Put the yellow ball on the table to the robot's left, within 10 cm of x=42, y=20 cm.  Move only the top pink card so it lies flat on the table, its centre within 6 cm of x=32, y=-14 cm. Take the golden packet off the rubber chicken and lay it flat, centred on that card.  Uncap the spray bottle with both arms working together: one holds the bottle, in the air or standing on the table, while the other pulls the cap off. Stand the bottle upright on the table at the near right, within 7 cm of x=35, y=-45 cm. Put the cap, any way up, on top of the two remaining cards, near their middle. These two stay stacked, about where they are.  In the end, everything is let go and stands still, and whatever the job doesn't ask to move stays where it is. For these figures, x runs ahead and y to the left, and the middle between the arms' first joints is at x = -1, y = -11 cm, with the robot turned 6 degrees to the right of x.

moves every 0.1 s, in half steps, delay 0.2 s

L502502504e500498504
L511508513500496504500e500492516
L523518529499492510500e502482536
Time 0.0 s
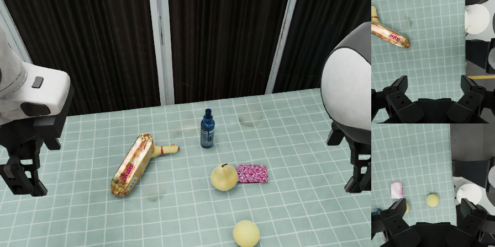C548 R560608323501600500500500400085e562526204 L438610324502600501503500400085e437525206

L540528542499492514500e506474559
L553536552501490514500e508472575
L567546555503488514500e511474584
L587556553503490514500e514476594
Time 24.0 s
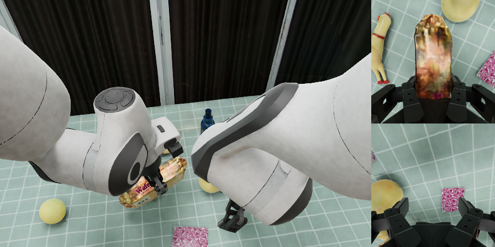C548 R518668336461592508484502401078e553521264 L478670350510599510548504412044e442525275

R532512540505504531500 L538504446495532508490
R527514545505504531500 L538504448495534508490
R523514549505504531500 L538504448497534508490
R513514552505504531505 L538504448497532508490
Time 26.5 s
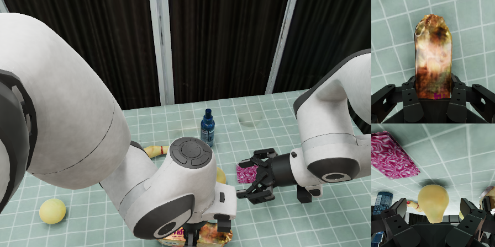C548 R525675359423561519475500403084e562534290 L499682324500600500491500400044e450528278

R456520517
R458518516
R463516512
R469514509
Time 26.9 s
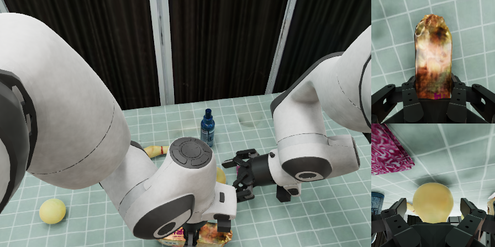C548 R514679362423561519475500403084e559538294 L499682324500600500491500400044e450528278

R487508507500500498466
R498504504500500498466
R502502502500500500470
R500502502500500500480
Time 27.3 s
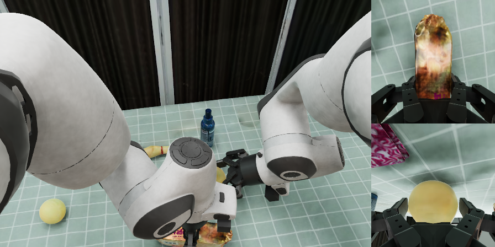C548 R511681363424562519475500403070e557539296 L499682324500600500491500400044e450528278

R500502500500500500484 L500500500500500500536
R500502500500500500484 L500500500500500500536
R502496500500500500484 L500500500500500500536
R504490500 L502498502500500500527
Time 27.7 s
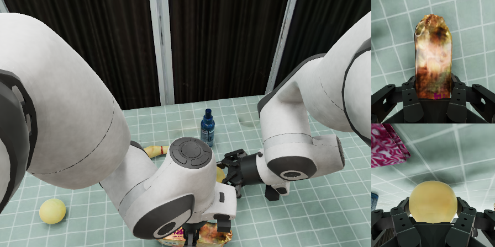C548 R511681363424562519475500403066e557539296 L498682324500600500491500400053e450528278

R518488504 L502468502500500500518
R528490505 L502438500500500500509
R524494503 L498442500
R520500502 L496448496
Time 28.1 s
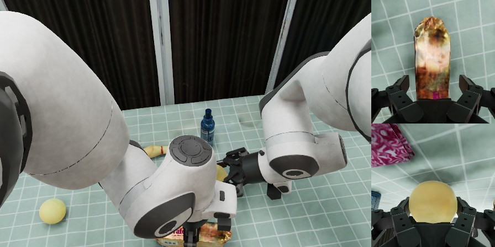C548 R514679364424562520475500403066e558539295 L499676325500600500491500400080e450526274

R518502502 L500460496
R522502504 L498450500
R514500503 L498466496
R502502502 L501478494
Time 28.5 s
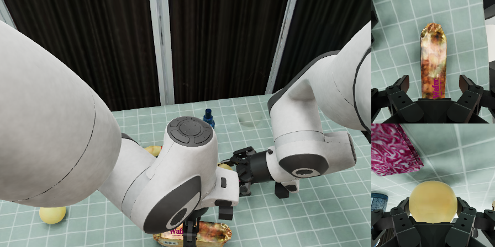C548 R518680364424562520475500403066e559539295 L498666325500600501491501400080e449521263

R498504500 L500482498
R500504500 L498474500
R502502502 L500476498
R502500502 L500484496
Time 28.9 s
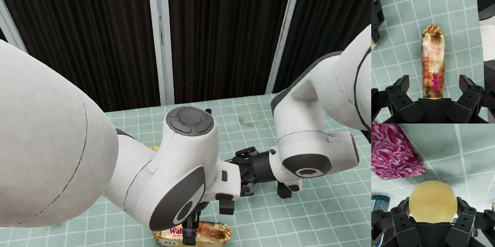C548 R518680364424562519475500403066e560539296 L498661324500600501491501400080e449520256

R500502502 L500486498
R502502500 L500484500
R502502502 L502482498
L500486498
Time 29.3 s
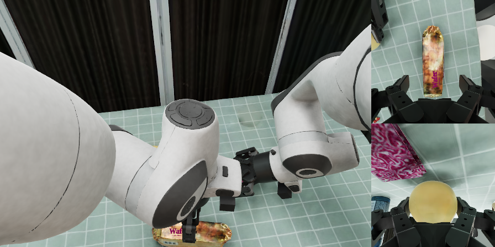C548 R518681364424562519475500403066e560539296 L498658324500600501491501400080e449519251

L500492498
hold
hold
hold
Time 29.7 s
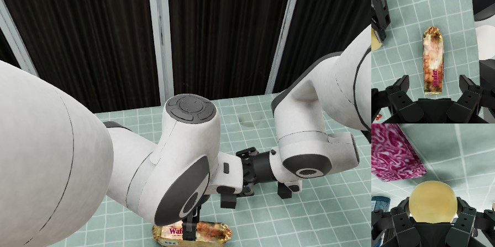C548 R518681364424562519475500403066e560539296 L499657324500600501491501400080e449519249

R502502500500500500519
R500502500500500500519
R500502500500500500519
R498498500500500500510
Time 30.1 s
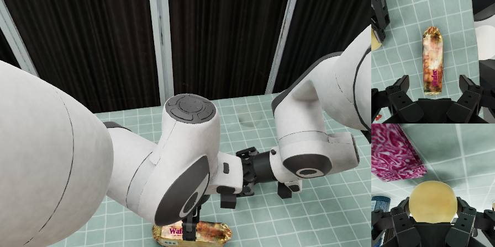C548 R519681364424562519475500403075e560539296 L499657324500600500491500400080e449519249

R525486495
R552478485
R573472479
R569474479
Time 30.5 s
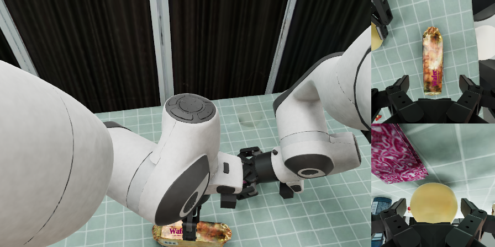C548 R523680364424562520475500403085e562538295 L499657324500600500491500400080e449519249

R559478490
R558476502
R537478532500502502500
R514484554
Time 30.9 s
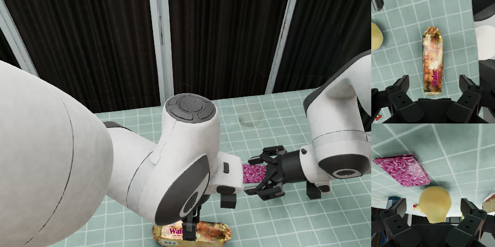C548 R537675362424562520475500403085e566536292 L499656324500600500491500400080e449519249

R491492567500502502500
R489496567500504502500
R485496565500506504500
R477496562500506504500
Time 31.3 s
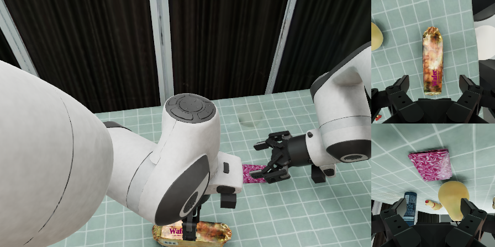C548 R538672375423560522472500404085e567538294 L499656324500600500491500400080e449519249

R468500555500504502495
R471500545500504500495
R476500534
R488500519
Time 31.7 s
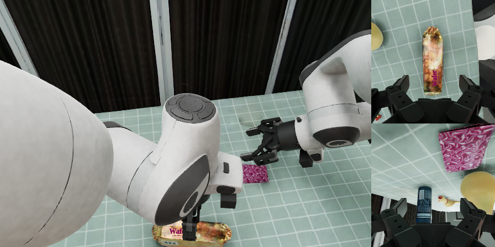C548 R533671386423559525469500405080e566541298 L499656324500600500491500400080e449519249

R488502515500502502500
R487502513
R484500516
R486500515
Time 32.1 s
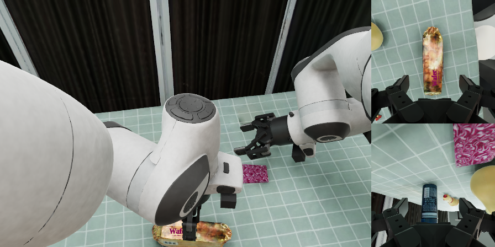C548 R530671389423558526468500405080e565543300 L499656324500600500491500400080e449519249

R489500511
R489502511500502502500
R491502511
R491502511
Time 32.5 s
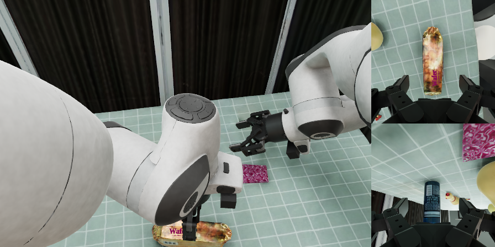C548 R528671392423558526468500405080e564544301 L499656324500600500491500400080e449519249

R495500506
R498500504
hold
hold
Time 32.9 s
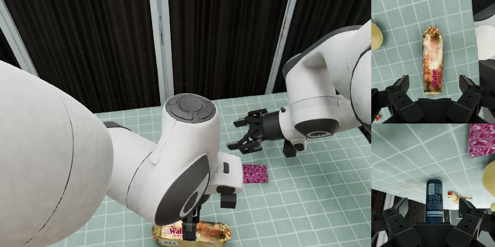C548 R527671393422557526468500405080e563545302 L499656324500600500491500400080e449519249

R473508507
R448518515
R431524521
R441520522
R470508517
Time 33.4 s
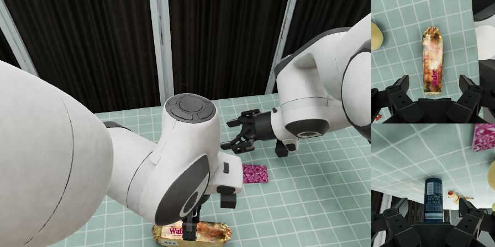C548 R518674395422558526468499405080e561547304 L499656324500600500491500400080e449519249

R479506512
R475508509
R475508507
R489504505500502498460
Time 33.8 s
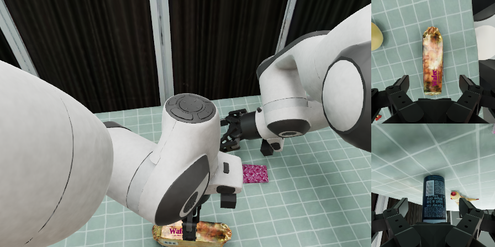C548 R512676398422557526468500405080e559550306 L499656324500600500491500400080e449519249

R502498502500502500460
R504498500500500500460
R498498498500500500460
R498498498500500500460
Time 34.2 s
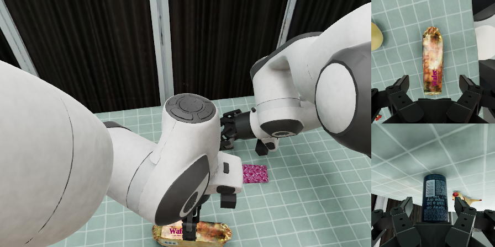C548 R510676399423558527467500406056e558551307 L499656324500600500491500400080e449519249

R500498498500500500469
R500500498500500500477
R500500500502500500477
R500474500502500500477
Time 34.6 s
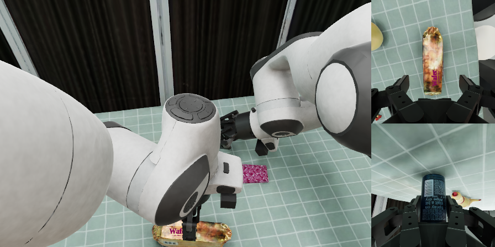C548 R510676399423558527467500406038e558550306 L499656324500600500491500400080e449519249

R500450500
R500456500
R500484498
R498512496
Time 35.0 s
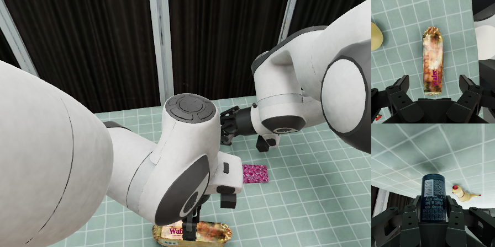C548 R510668399423557528467501406038e558548304 L499656324500600500491500400080e449519249

R500508500
R500496504
R500496502
hold
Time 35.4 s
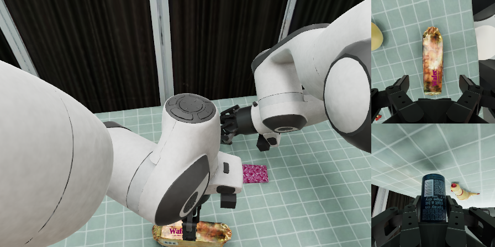C548 R510670399423558527467501406038e558547303 L499656324500600500491500400080e449519249

hold
R520500480
R542500460
R556500450 L523486506500492500500
R551498453 L549470513500486500500
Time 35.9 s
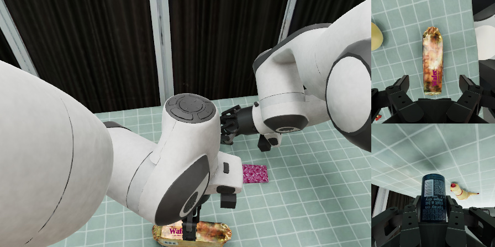C548 R514670395423558527467500406038e559545302 L499656324500600500491500400080e449519249

R527498473 L547470511498490500500
R527500471 L543474511498488502494
R538498466 L543474513500484500494
R536500468 L543476513500490500500
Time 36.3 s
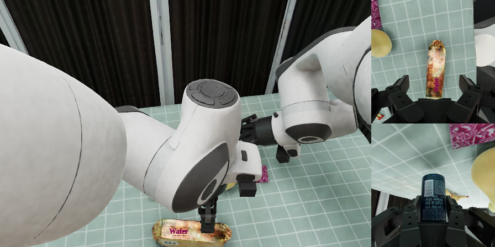C548 R522670388423558527467500406038e563541298 L507651326500600500501500400078e450519250

R536498468 L545474509500488502500
R534500465 L547476513500484502500
R529500469 L543478513500490500500
R538496468 L545480511498488502494
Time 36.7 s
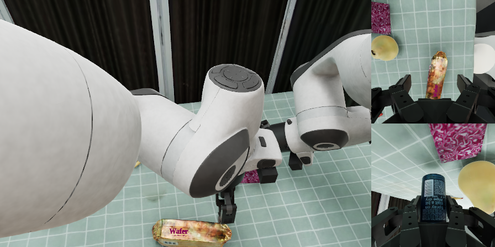C548 R530670381423558527467500406038e565539296 L517645328501600501511501401074e451519252

R540498466 L547482515500484502494
R529500469 L545484513500490500500
R536498468 L543484513500490500500
R538500466 L545486515500484502500
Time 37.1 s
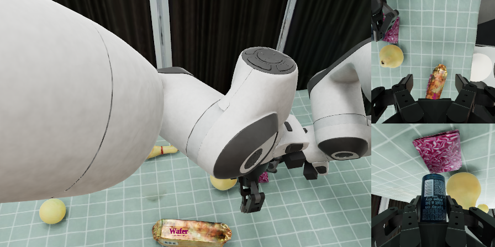C548 R538670374423557528467500406038e568536293 L527640330501600500518500402068e452521258

R551500451 L568480519500482502495
R556496450 L572482520498482502495
R551496453 L564490521500482500494
R549498453 L564492519500484500500
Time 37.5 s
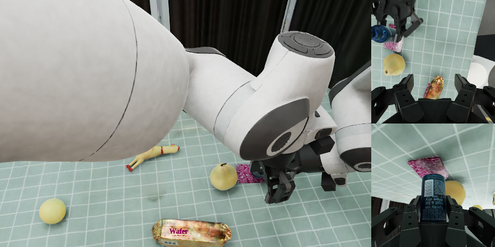C548 R547670365423557528467500406038e571534289 L538637333500600500530500405063e454523266

R551500453 L564494519500484502495
R551500451 L564496521500482502500
R549498453 L564500523500482502500
R549498453 L564504519500484500500
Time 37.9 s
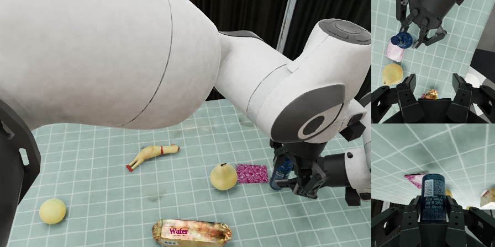C548 R558670356423557527467500406038e575532286 L551635336500600500542500409057e458528275

R529498473 L539502514502490502500
R527500477 L533500514502492502495
R523502476 L533500514500490500495
R533502471 L543502515500490500500
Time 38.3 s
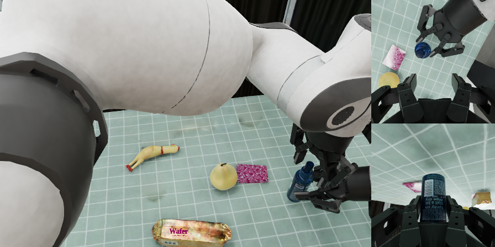C548 R565670349423557527467500406038e578531283 L560636339500600500550500413055e464534282

R522498482 L525504511500494502500
R509508493 L517500510502494502500
R502516496 L517498510500494500500
R507522495 L521502508500494500500
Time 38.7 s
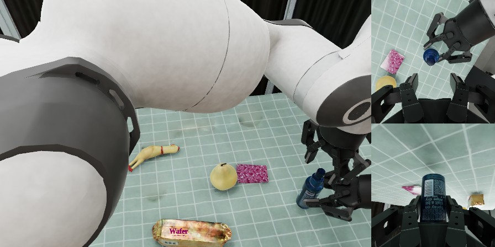C548 R569671345423557527467500406038e580531283 L567636340500600500554500416052e467537285

R510518497 L519506508
R508512499 L513502509502496500500
R506512499 L513500507
R506514499 L513500507500496502500
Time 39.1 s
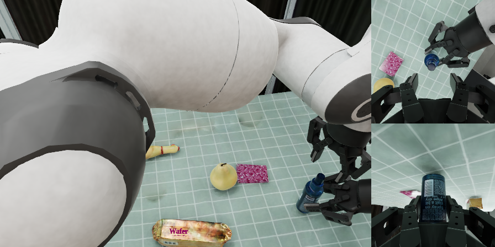C548 R571674343423558527467500406038e581533285 L571636341500600500556499417052e469539286

R506514499 L513502507500494502500
R504506500 L509502509
L501502506
L498502504
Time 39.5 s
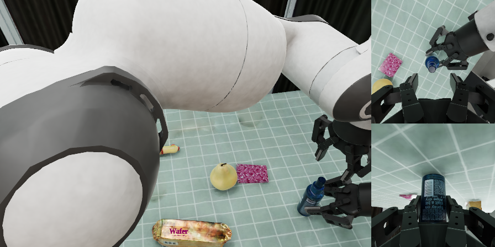C548 R571676343423557527467500406038e581534286 L573636342500600500558500419052e471541287

hold
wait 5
L500524502
L498550504
L498568504
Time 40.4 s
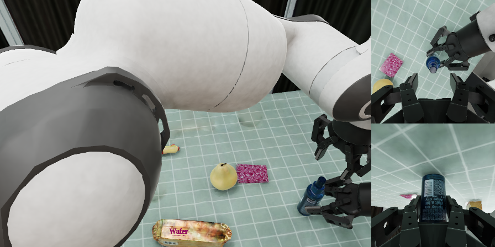C548 R571676343423557527467500406038e581534286 L573637342499600500559500419052e471542288

L500564504
L500542502
L502532500
L500516502500500500460
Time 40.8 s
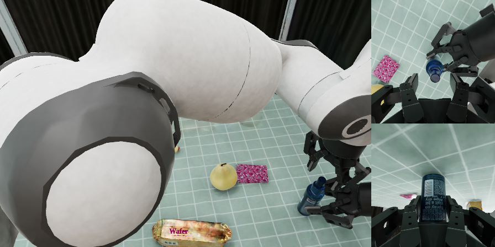C548 R571676343423557527467500406038e581534286 L572650343500600499559500419052e473545291

L502506502500502498460
L502496502502500498460
L500498500500500500461
L498500498500500500470
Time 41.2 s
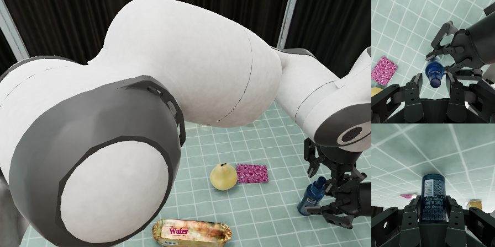C548 R571676343423557527467500406038e581534286 L572652343500600500559500419030e473546291

L498500500500500500480
L498500502500500500484
L498500502500500500484
L498490502500500500484
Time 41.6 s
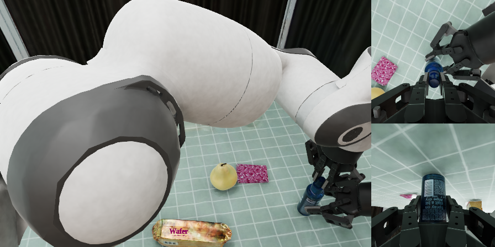C548 R571676343423557527467501406038e581534286 L572652343500600500559500419017e473545291

L498482502
L498450500
R502506498 L500422498
R504512496 L500430498
R498506498 L500470498
L503518494
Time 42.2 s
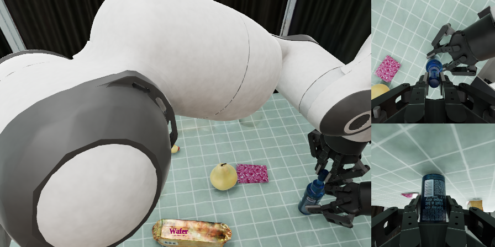C548 R572676343423557528467501406038e581534286 L572639343500600501559501419017e472543289

L506516499
L502492500
L502492498
L502502496
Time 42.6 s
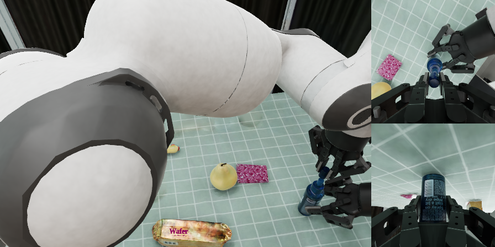C548 R571676343423557527467501406038e582534286 L572641343500600500559500419017e471543289

L502506500
hold
hold
hold
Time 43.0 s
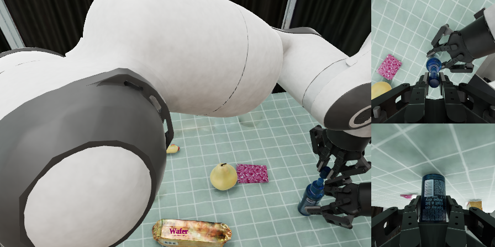C548 R571676343423557527467500406038e581534286 L572642343500600500559500419017e471543289

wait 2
L480502518
L460504536
L447514549
L453522543
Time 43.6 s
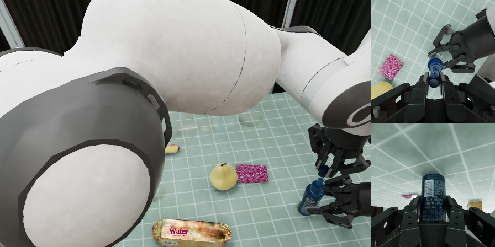C548 R571676343423557527467500406038e581534286 L568642346499600500559500419017e470542289

L462534532
L466538533
R500500500498500500540 L466544535
R500500500498500500540 L466546535
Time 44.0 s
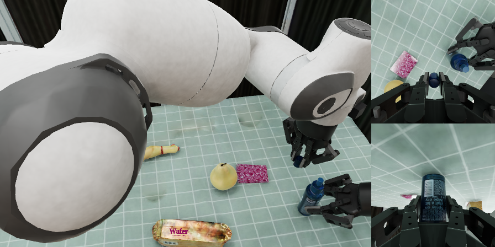C548 R571676343423557527467500406038e581534286 L559648355500600500559500419017e467543292

R500500500500500500540 L468546533
R500498500502500502537 L468546533
R502498500502500502528 L468546533
R502498500500500500518 L466548533
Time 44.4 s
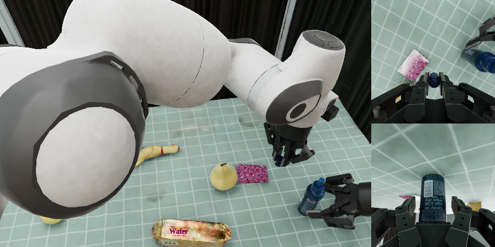C548 R571676343423558527467500405067e581534286 L552657362500600500559500419017e465546296

R525490495500500500509 L469548531
R546478485 L471550529
R540480486 L486530517
R532482485 L493530511
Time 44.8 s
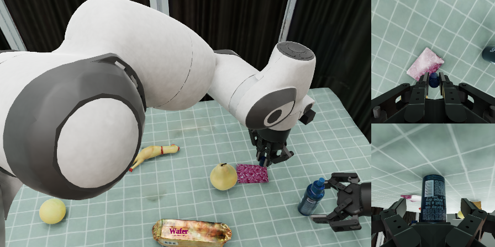C548 R576675342423558527467500406085e582534285 L544667368500600500559500419017e464549300

R523490488 L495530512
R533486487 L491540513
R525486491 L495528510
R515490492 L500516504
